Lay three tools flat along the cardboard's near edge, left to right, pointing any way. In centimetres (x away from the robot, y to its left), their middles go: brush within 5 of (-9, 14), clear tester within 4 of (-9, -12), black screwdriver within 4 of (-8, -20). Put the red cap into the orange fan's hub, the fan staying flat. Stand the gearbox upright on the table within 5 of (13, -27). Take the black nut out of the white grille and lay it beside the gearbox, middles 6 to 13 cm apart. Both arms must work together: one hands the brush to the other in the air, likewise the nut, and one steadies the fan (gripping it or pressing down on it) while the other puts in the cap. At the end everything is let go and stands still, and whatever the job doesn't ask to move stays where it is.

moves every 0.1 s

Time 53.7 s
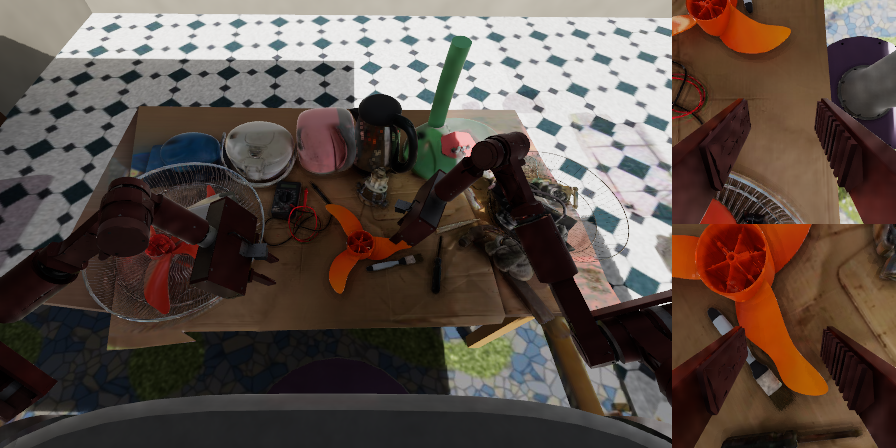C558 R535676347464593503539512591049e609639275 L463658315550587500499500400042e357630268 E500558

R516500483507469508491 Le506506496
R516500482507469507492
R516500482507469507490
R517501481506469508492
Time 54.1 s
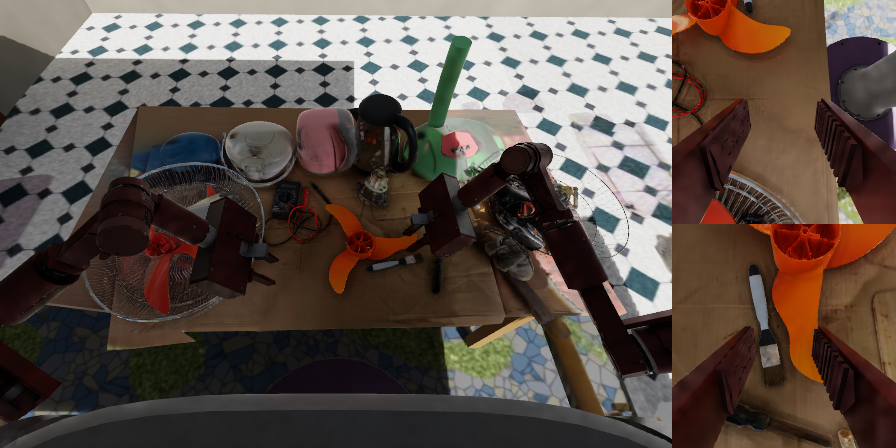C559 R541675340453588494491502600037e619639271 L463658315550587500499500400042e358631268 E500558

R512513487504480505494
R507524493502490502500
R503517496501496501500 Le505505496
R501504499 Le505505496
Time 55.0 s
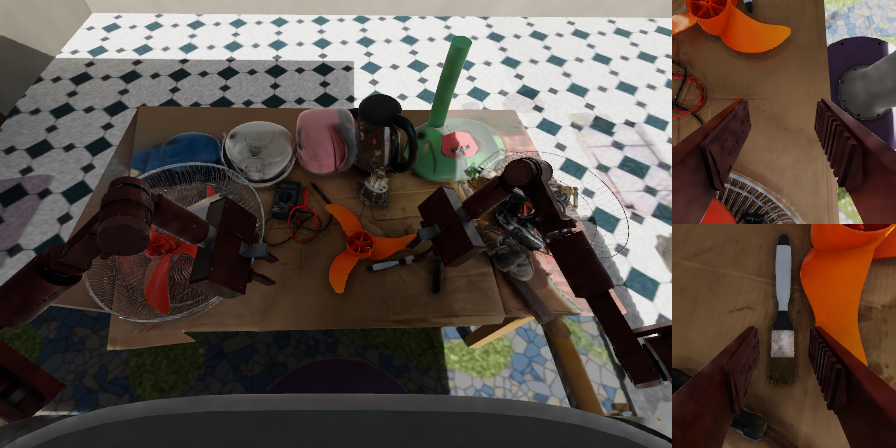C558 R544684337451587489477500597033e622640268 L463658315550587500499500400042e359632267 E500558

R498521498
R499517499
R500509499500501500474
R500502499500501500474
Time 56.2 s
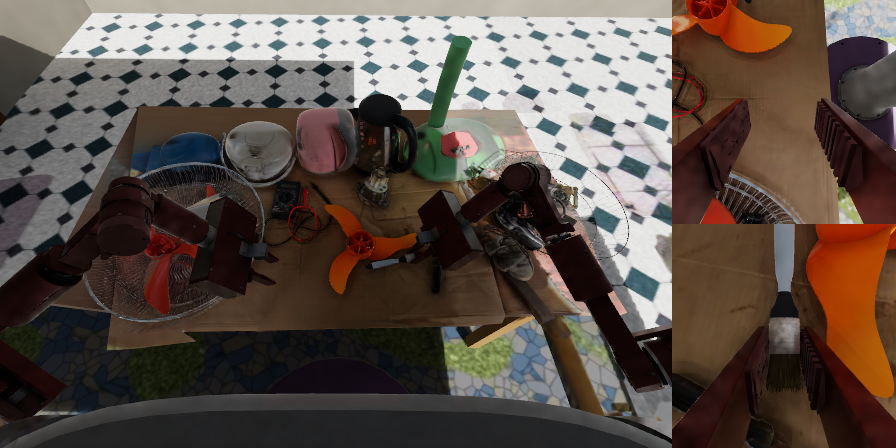C559 R543682335452587489480501598020e621640267 L463658315550587500499500400042e359632267 E500558

R472449488500503500490
R456464482501504500490
R445480477501506500490 Le505505496
R440492473500507500490 Le506506495
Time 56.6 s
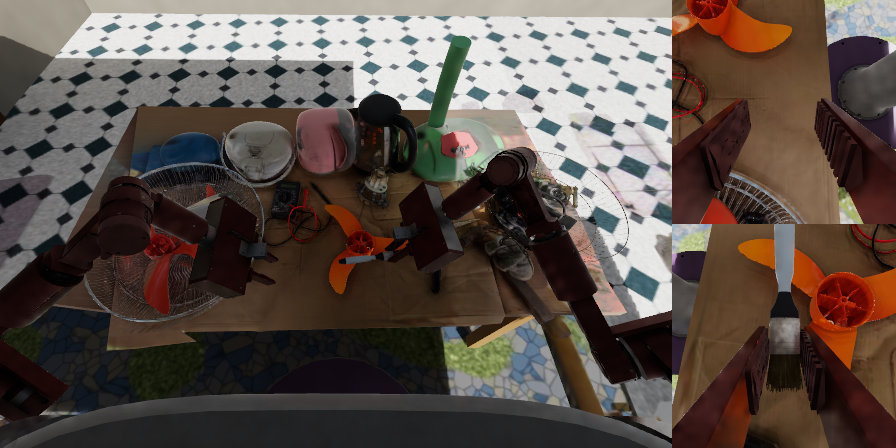C559 R524669328452587494488500599020e612642269 L463658315550587500499500400042e360633266 E500558

R439498473500507500490
R439500472500507500490
R440500472500506501490
R452500478500504501490 L510506499
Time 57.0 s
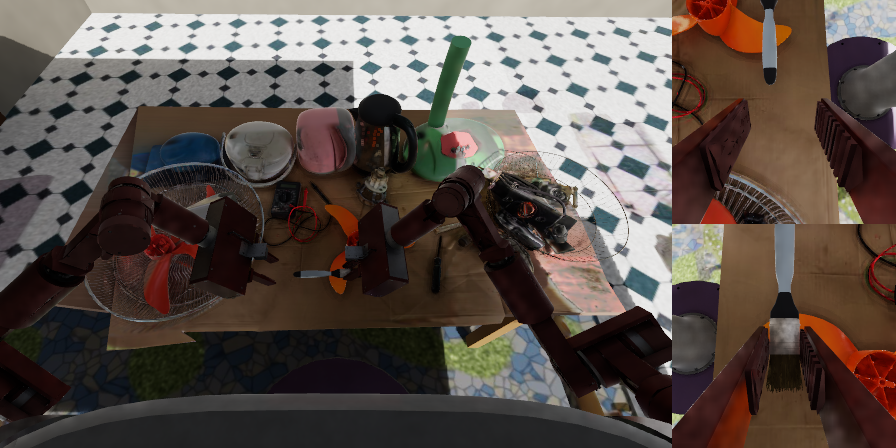C559 R500669317451587499498501600020e598646267 L463658315550587500499500400042e361634266 E500558

R465499484500503500490 L520512498
R482499492 L524519498e520512495
R494499497 L523524499e520513492
L517520498
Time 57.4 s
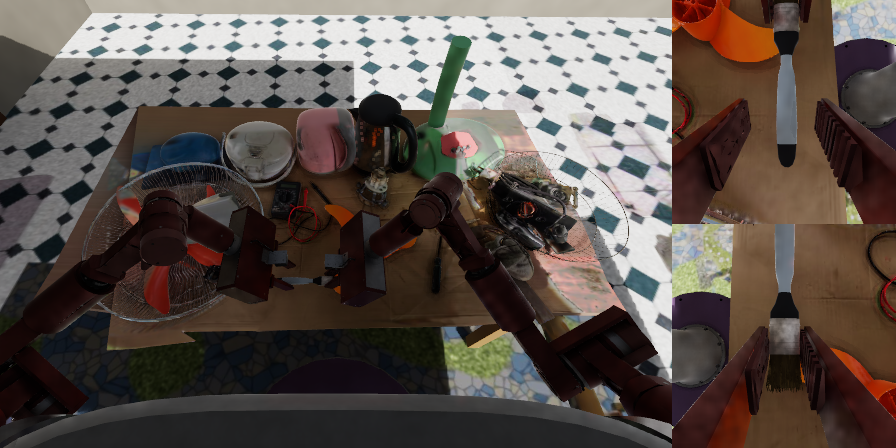C559 R492668314451587500500501600020e592647266 L472666314550587500499500400042e368637265 E500558

L510514499
L504507499500501499465
L501502500500500499465
L500500500500500500486
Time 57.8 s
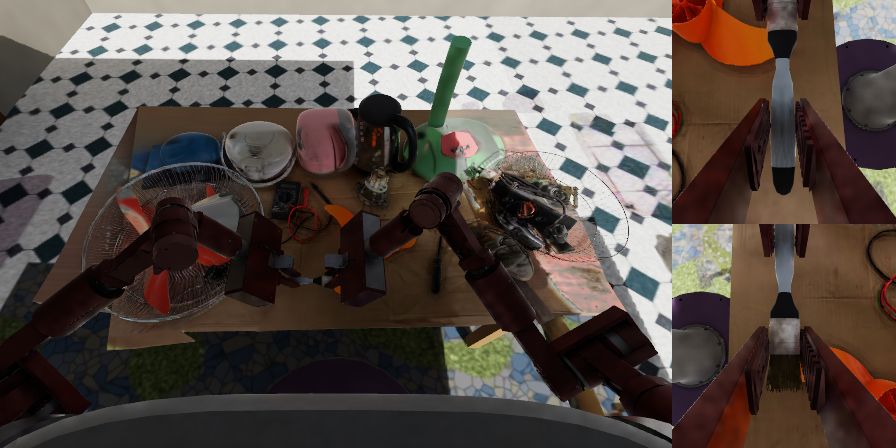C559 R492668314451587500500501600020e592647266 L474669314550586499498500400015e369638264 E500558

L500500500500500500492
L500500500500500500492
L500500500500500500492
R500500500500500500523
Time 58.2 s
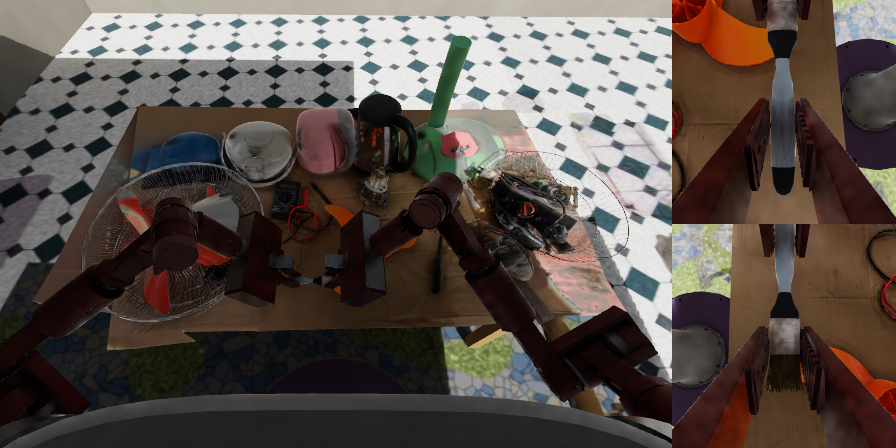C559 R492668314451587500500501600025e592646266 L474669314550586499498500400015e369639263 E500558

R500500500500500500523
R511491503500500499510 L490507500500494500490
R521482507501499498500 L479514501500489500490
R537492520502497494500 L468524500499484501490
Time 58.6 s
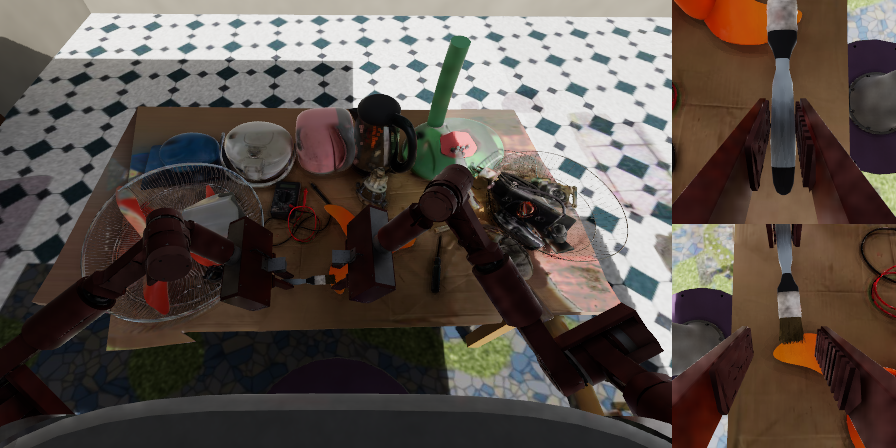C559 R498665316453588499499500600042e595645269 L468673315550587505510500401015e365640257 E500558

R550505531502495491500 L463531500499481501490
R555511535502494490500 L475536498500488501490e489506459
R554512535501494489500 L489537498500496500490e499506472
R554512536501494489500 L497526499
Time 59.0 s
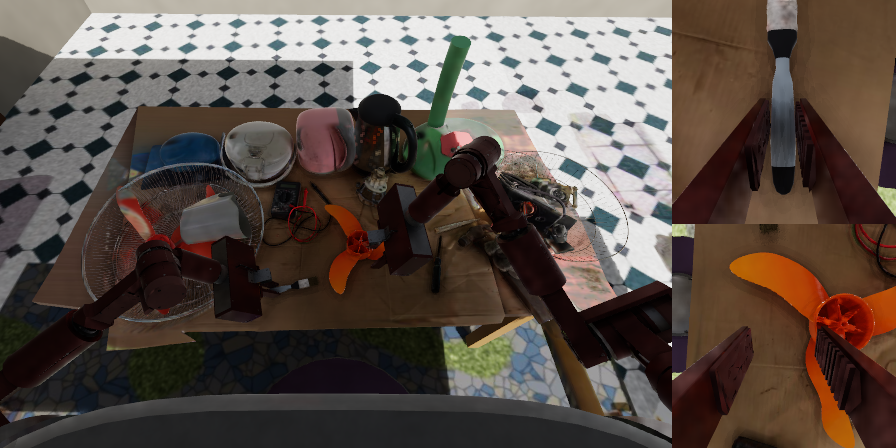C559 R520669330467594498489498599042e605639277 L460687314548587512524500403015e360641243 E500558

R554511536502494489500 L499517499
R554511536502494489495 L500508499500500500518
R554512536502494489495 L500502500500500500518
R554512535502494489500 L500500500500500500508
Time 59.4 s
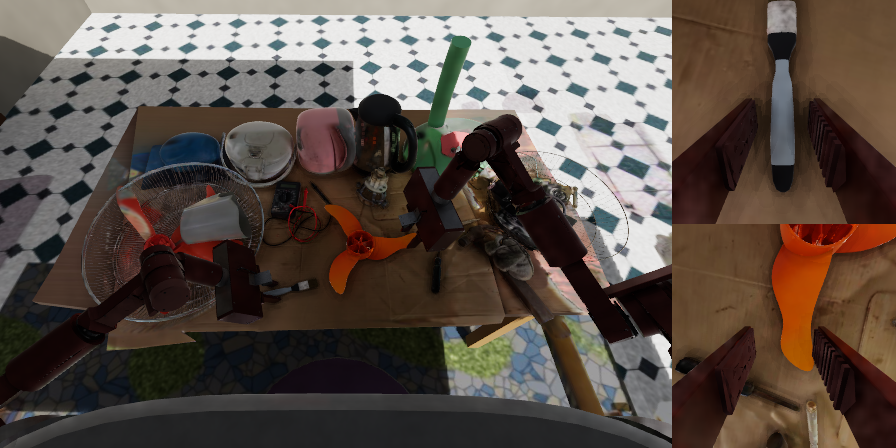C559 R542674345482598498479498598038e614632284 L459690315549587512525500403033e360642241 E500558

R554511535502494489500
R554511535502494490500
R553511535502495490500e508490508
R539514525501497492500e501498502 Le505503497
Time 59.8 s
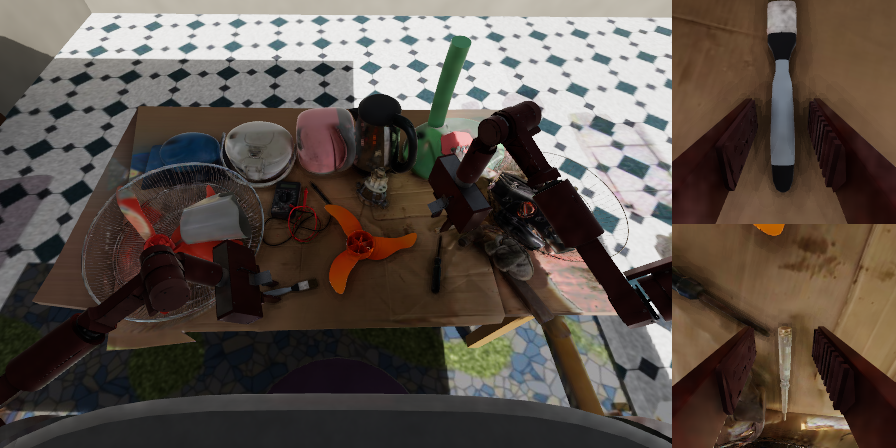C559 R565680358498600500470500596038e619627288 L459690315549587512525500403033e361642241 E500558

R523517514501498495500 Le506504497
R510510507
R503503502
hold
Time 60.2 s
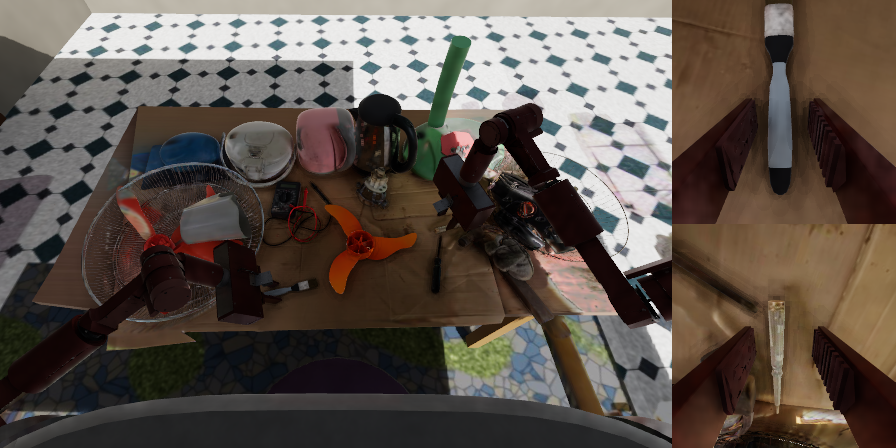C559 R569683361500600501469500595038e619627288 L460689314549586512525500403033e362642240 E500558

hold
R501510497499501500500
R503520494
R502521496
R500519498
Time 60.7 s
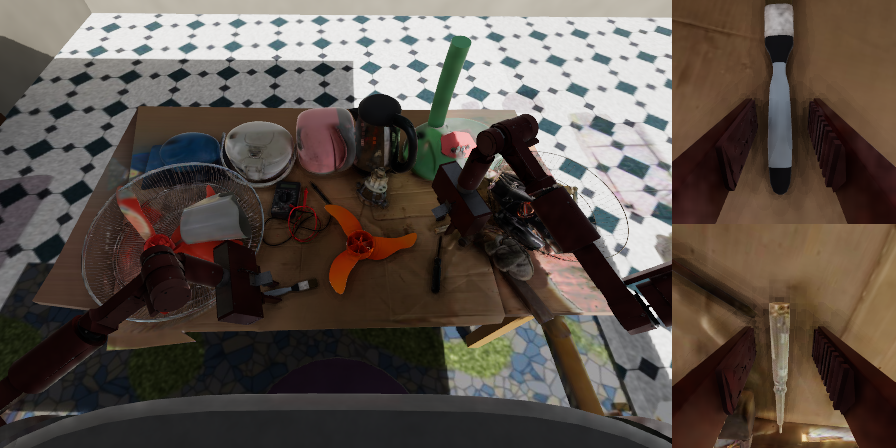C559 R569689360500600500470500595038e620628286 L460689314549586512525500403033e362642240 E500558

R500509499500500501462e494507494
R500502499500500501462e494505496
R501501500500501500484
R500501500500500500488
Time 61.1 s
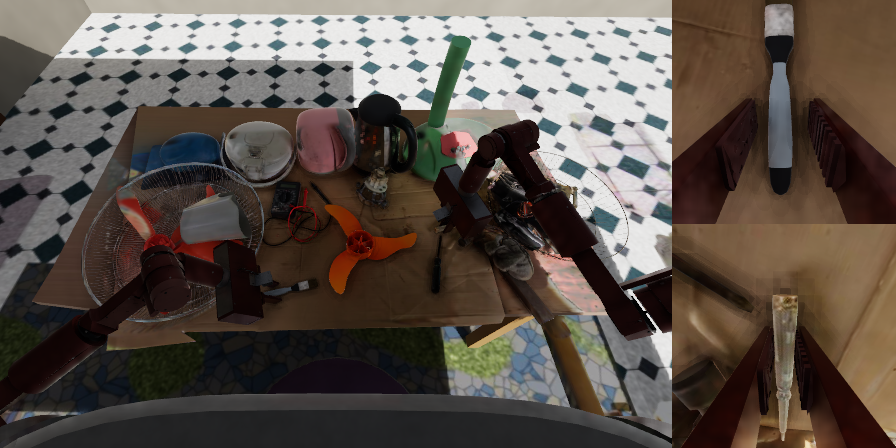C559 R571691360500600501470500595012e619630285 L460689314549586512525500403033e362642240 E500558

R500500500500500500488
R500500500500500500488
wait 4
R500485500 L499483500500499501500
R500470500 L498467501499498501500
R492461494500510500490 L488458506496488503500
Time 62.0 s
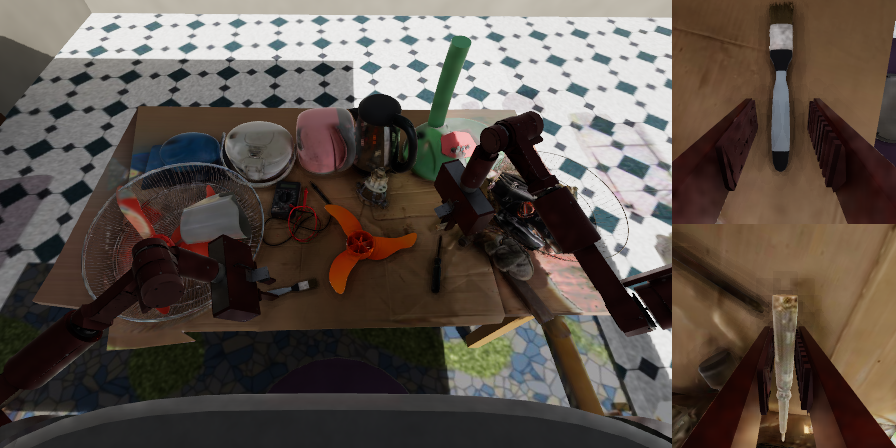C559 R570684359500600499473501596012e618629286 L458681314546588512530498405033e363642243 E500558

R485457487500520500490 L476456509493478506500
R480475483500526500490e478510496 L471473511491473508508
R476493480500530500490e473517489 L469491511490469508508
R475501478499531500490 L468498510490468509508e521507508
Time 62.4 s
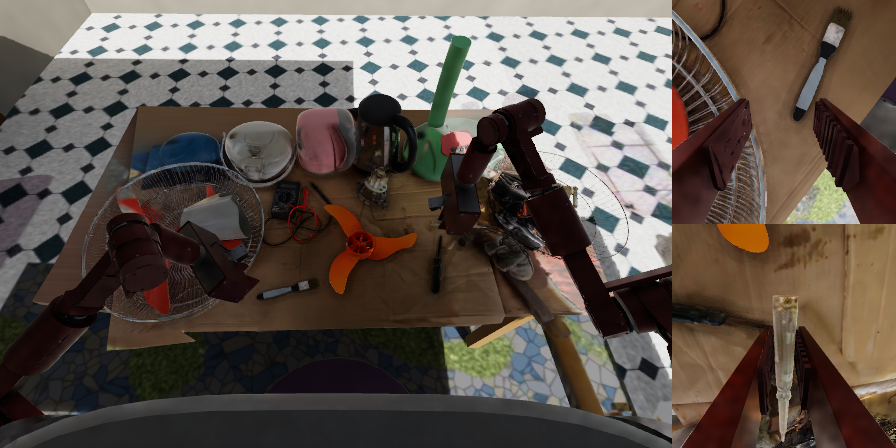C559 R562674352501600500515500599012e611633284 L445672318529594516567491426042e368643249 E500558

R477500479500532500490 L468499510489469509505e524507511
R477499480500532500490 L469499510489469508506
R477500480500532501490 L469499510489468509505
R477501481500532501490 L468500511489468509507
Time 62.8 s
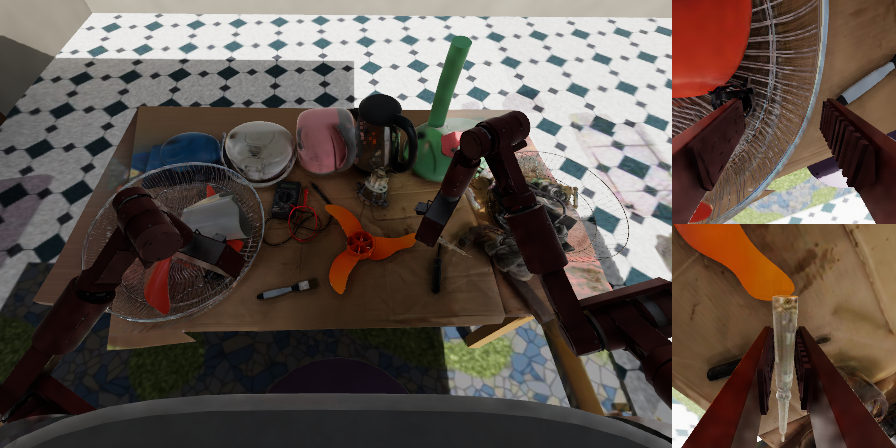C559 R552674344500600500560499580012e601638279 L431672322510599508594493468051e377645255 E500558

R478501480499532500490 L468499511489469508505
R477500480499532500490e478509487 L476505508492477506500
R477500479500532500490e479509486 L484511506495485504500
R477500479500531500490 L492508502498493502500
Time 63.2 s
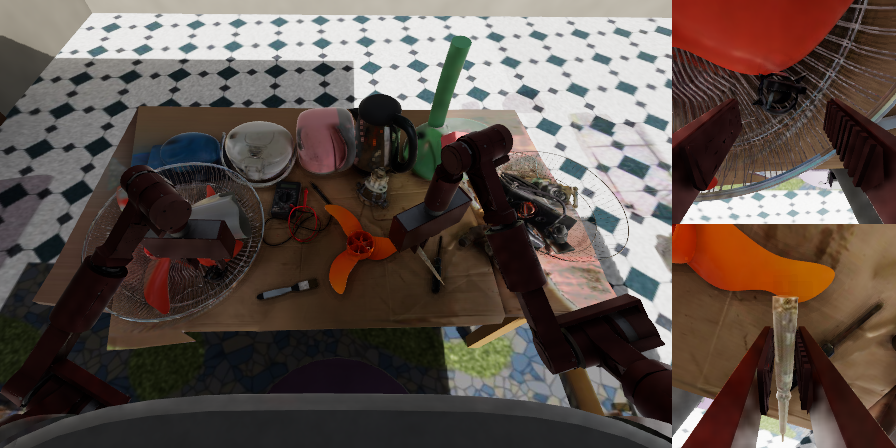C559 R543674336501600500591499542012e591643273 L422675326501600500600499498054e381645260 E500558

R476500479500531500490 L498502501e492496503
R476508479500530500490 Le490495504
R476517478500529500490
R485529486500517501490
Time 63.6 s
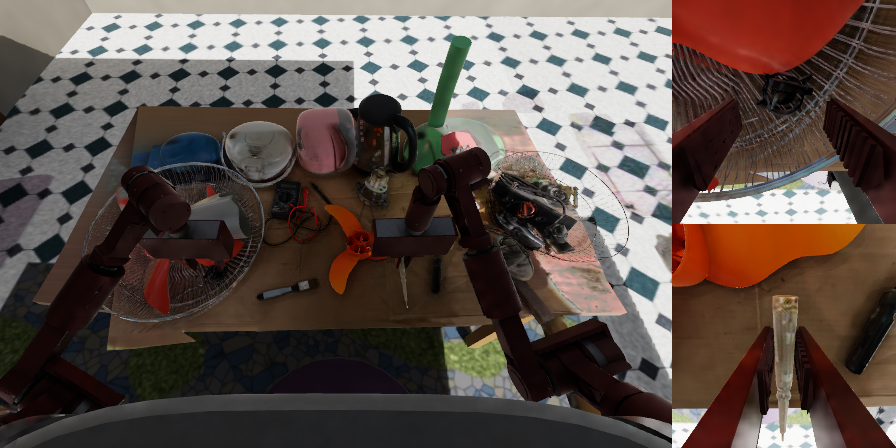C559 R533679328500600501600500501012e580647263 L422675325500600499600500499054e378644260 E500558

R494539495500505501490
R500531498
R500520499 Le492496504
R500509500499500500516 Le491496504
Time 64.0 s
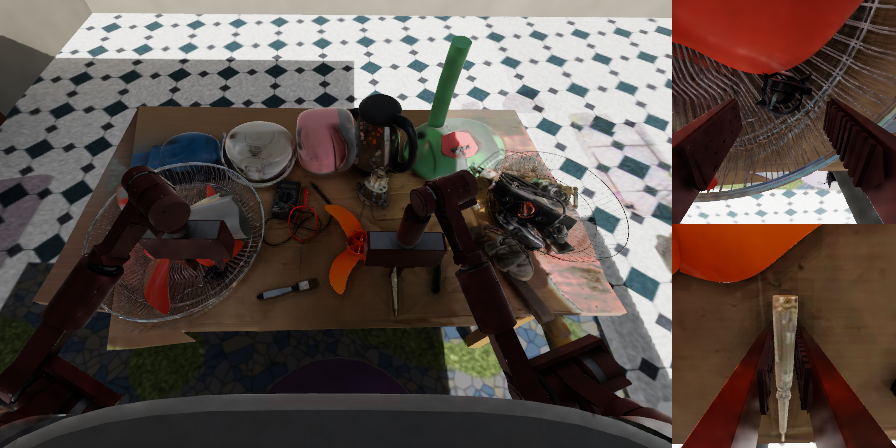C559 R532689327499600501600501498012e580649258 L422675325500600499600500499054e377643261 E500558

R500502500500499500516e504499503
R500500500500500500508
hold
hold
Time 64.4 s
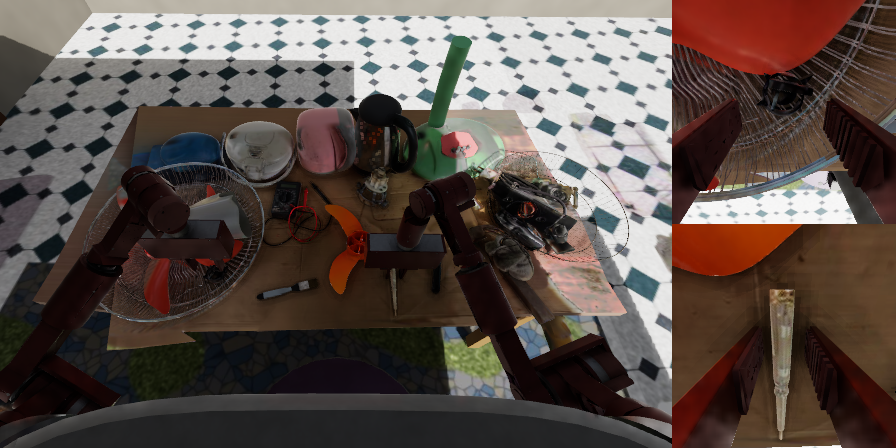C559 R532691327499600500600501498027e581649258 L422675325500600499600500499054e377643261 E500558

hold
hold
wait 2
R502487500
R504473501
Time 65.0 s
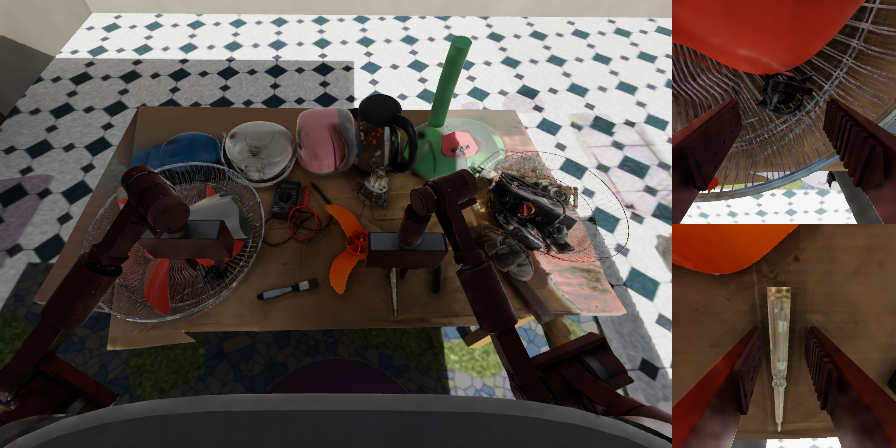C559 R533687326500600499600500498027e581649259 L422675325500600499600500499054e376643261 E500558

R523470504500505500505
R541473505500510499505
R553486506501513499507
R556496506501514499506
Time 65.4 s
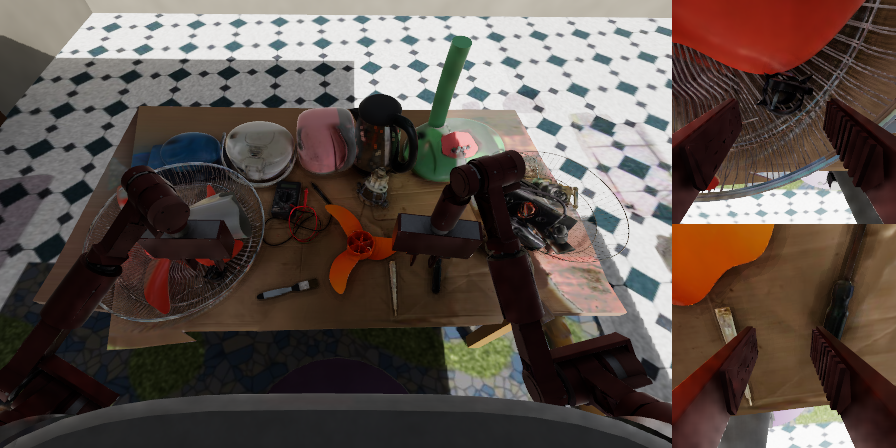C559 R549678329500600501599500484036e587648261 L422675325500600499600500499054e376643261 E500558

R542507504500510499500
R525513503500505500500
R511509501
R503502499
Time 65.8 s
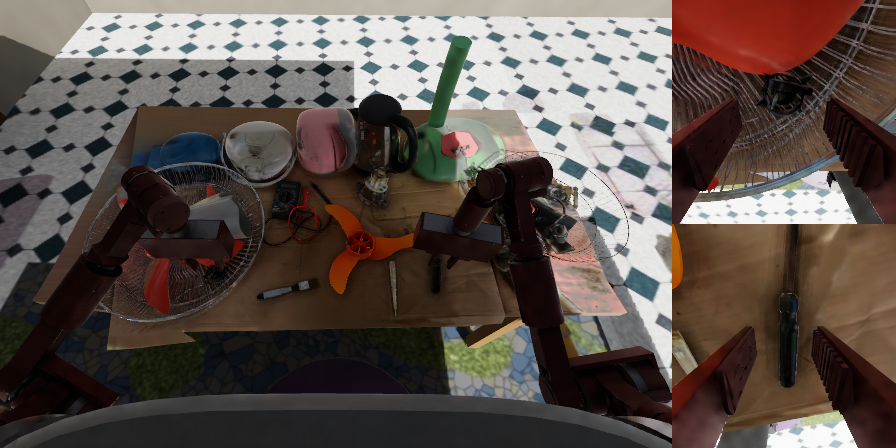C559 R559681330501600501597500477037e593649258 L422675326500600499600500499054e376643261 E500558

hold
Re504499503
Re504499503
hold
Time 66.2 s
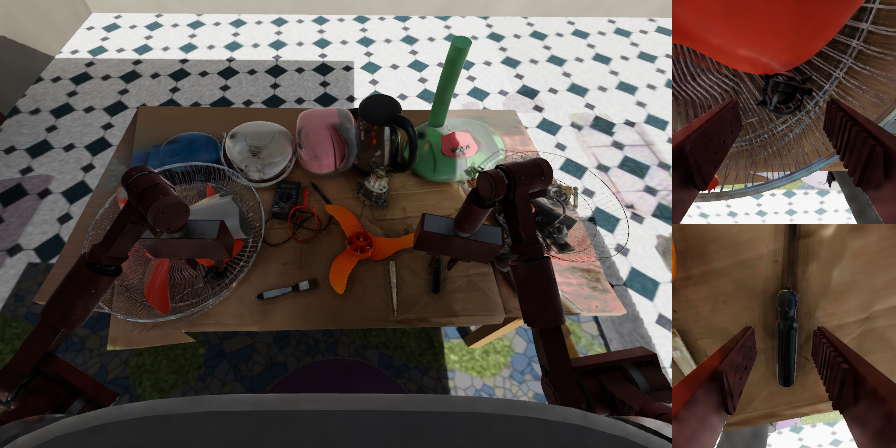C559 R559681329500600500597500477037e594649258 L422675326500600499600500499054e376643261 E500558

hold
hold
R501512498499502500500
R503524496499503500500
R502524497
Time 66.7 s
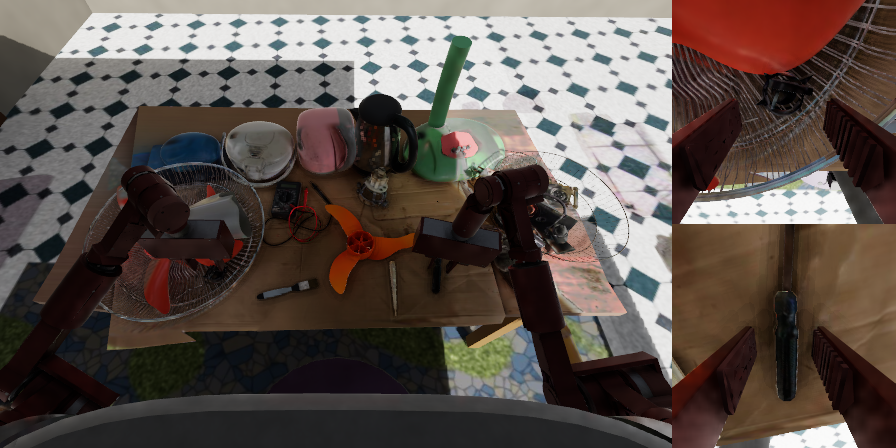C559 R559687329500600500597500475037e594650255 L422675326500600499600500499054e376643261 E500558

R501520499
R500511499500500500470
R500503499500500500470
R500500500500500500488
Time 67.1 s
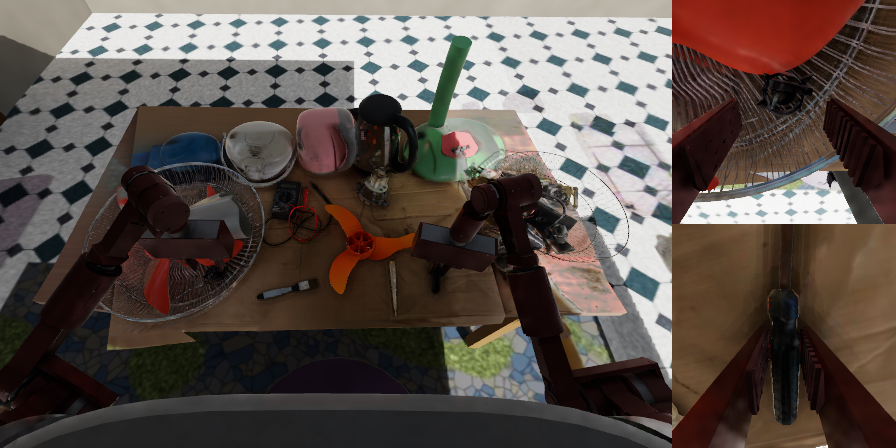C559 R559691329500600500597500474019e595650253 L422675326500600499600500499054e376643261 E500558

R500500500500500500489
R500500500500500500489
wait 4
R499487497
R497475494500498500490
R488479475500489500490
R481486458500482500490
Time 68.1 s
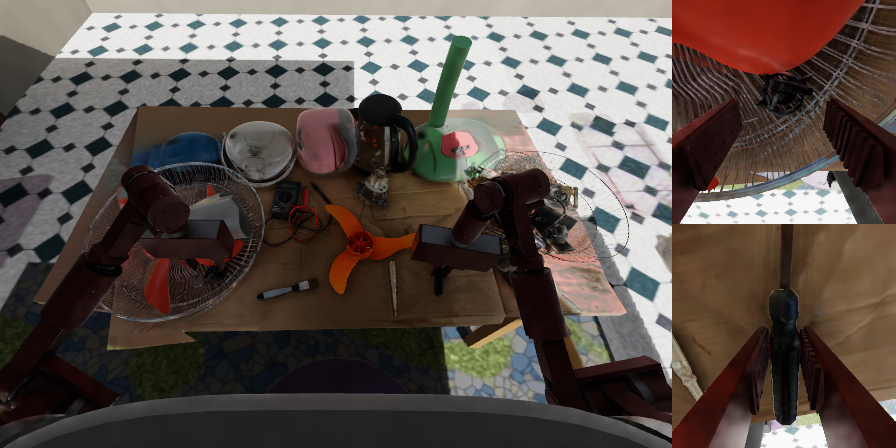C559 R556683322500600500599500484019e595651253 L422675326500600499600500499054e376643261 E500558

R483504461500484500490
R488519472500489500490
R494520485500495500490
R499516495
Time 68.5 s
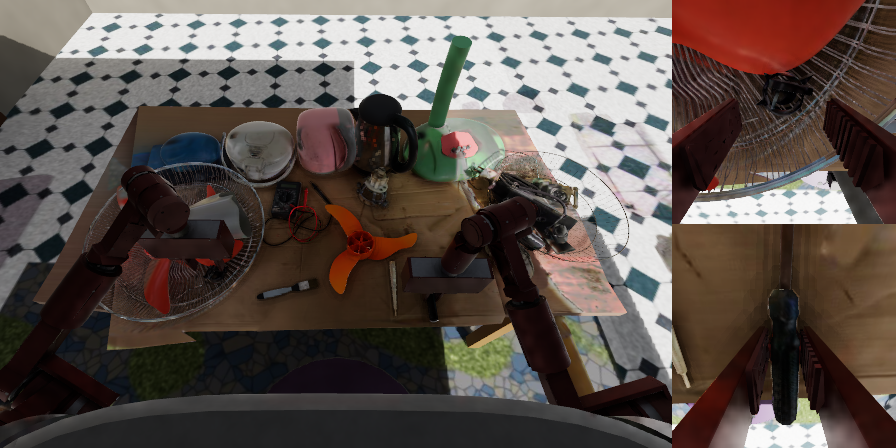C559 R552689312500600500600500498019e597653244 L422675326500600499600500499054e376643261 E500558

R501508500500500500515
R500502500500500500515e505499502
R500500500500500500507
hold
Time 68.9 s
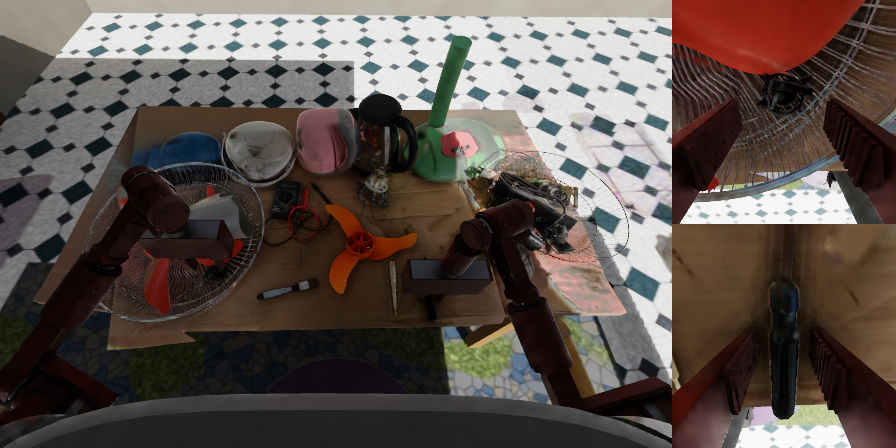C559 R552690311500600500600500498033e598653244 L422675326500600499600500499054e376643261 E500558

hold
hold
R499485501
R500470501
R496455511502501500500
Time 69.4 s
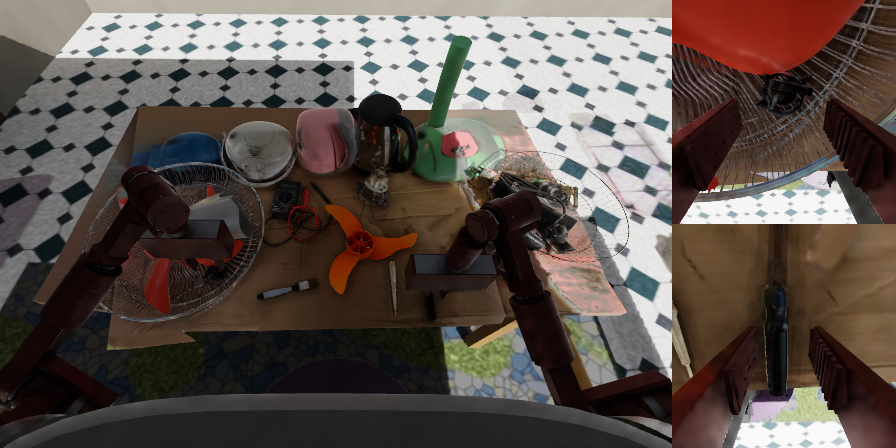C559 R553683312501600500600499498033e597651249 L422675326500600499600500499054e376643261 E500558

R493446521503502500500
R488453537506504500509
R484464550508506499509
R481480557508506498510e486481543
